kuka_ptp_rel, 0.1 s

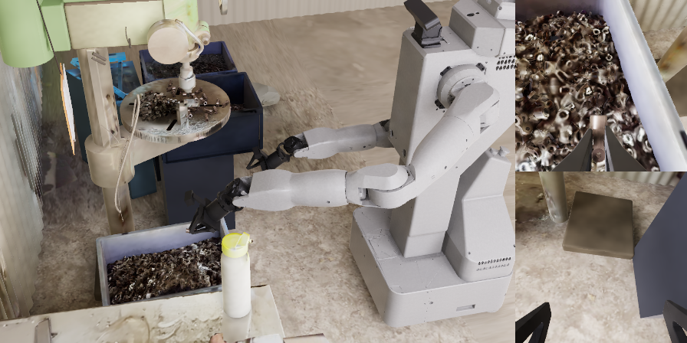R joints 5 -8 1 96 0 -38 -1, 600 -279 -391, 79 -7 -61, 2 -99 14, 90. L joints 78 37 -91 -60 95 33 -14, 889 237 -159, 69 -14 -71, -20 -98 -1, 10. Torso joints -578. Base. Camera 1009 1763 1239, -16 -77 -61, -98 21 0

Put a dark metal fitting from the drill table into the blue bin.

R: GRIP(89.4)
L: PTP_REL {A1 -0.83, A2 -1.12, A3 -0.46, A4 2.92, A5 -1.08, A6 -0.72, A7 2.17}
L: GRIP(0.0)
